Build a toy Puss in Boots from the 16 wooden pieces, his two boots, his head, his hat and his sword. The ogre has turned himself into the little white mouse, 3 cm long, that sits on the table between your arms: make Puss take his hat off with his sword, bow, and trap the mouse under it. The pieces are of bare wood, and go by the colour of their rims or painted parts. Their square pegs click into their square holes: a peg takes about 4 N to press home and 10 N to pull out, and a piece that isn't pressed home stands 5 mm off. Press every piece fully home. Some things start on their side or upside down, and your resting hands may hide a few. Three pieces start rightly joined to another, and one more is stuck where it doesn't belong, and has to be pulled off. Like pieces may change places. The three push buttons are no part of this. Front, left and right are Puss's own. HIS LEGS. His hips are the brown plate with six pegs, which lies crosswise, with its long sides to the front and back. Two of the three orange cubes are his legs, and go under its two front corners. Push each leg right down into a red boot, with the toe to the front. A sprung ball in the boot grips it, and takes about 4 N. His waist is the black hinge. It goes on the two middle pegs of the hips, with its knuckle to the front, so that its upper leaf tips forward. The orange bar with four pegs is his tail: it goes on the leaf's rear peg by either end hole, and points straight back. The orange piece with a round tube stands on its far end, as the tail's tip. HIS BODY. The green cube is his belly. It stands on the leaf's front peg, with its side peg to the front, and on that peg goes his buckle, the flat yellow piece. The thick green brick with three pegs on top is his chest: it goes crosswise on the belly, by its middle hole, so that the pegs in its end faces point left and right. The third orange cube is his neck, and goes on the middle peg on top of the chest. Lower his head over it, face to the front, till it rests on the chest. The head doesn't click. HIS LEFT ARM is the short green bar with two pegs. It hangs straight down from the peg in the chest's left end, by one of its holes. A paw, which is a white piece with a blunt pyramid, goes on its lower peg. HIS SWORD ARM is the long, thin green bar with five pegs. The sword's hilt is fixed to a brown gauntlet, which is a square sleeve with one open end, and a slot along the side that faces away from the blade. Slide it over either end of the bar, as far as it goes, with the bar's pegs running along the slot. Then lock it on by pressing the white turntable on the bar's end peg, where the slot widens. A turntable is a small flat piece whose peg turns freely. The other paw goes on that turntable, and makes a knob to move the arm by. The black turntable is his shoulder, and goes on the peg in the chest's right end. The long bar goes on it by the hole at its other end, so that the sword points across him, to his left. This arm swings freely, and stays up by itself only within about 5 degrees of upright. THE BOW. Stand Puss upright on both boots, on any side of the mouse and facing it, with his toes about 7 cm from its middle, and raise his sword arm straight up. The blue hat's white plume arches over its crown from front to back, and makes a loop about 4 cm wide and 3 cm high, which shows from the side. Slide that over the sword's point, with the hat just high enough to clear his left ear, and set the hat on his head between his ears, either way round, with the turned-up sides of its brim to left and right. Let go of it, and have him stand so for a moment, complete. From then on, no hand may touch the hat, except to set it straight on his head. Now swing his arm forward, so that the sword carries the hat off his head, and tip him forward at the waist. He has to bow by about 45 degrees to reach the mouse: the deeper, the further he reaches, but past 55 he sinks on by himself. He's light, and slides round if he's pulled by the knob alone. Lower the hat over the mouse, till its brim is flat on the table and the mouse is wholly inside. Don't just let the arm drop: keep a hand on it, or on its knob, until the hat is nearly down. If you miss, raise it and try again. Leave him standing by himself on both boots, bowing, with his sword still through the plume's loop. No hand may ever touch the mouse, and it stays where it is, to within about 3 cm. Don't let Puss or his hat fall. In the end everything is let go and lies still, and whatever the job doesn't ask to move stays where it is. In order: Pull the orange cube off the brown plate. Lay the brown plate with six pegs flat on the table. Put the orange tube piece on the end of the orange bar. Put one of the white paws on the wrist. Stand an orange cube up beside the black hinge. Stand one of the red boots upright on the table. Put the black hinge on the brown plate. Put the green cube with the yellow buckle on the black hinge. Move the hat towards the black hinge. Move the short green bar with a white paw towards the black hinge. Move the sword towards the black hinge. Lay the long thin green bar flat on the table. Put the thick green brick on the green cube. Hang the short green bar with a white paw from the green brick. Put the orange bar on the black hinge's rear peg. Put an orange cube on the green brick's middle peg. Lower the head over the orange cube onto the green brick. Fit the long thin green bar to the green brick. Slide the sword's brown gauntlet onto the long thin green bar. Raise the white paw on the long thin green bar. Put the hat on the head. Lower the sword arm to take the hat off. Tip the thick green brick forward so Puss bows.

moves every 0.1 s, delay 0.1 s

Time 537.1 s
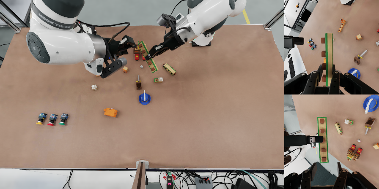C571 R486621346553566553426567490053e391580413 L503635344430571491555561556027e617563443

L480493493494504506490
L483494493496502505490
L486495493497501505490
L487494494498500505490
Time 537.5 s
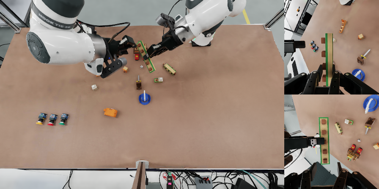C571 R486621346553566553426567490053e391580413 L501634344429570491556564552027e616563443

L488495494498500504490
L488495494498500504490
L490496495499500503490
L493498496
